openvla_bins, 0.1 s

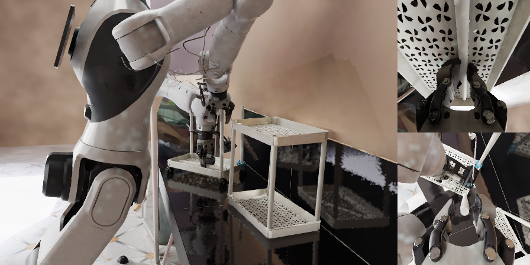R 85 -49 1294, 12 70 70, 98 4 -21, 37. L 28 136 1440, 0 98 19, -62 15 -77, 10. Camera 448, 0 -98 -19

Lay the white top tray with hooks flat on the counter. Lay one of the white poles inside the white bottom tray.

128 128 128 128 128 128 0 128 128 128 128 128 128 47
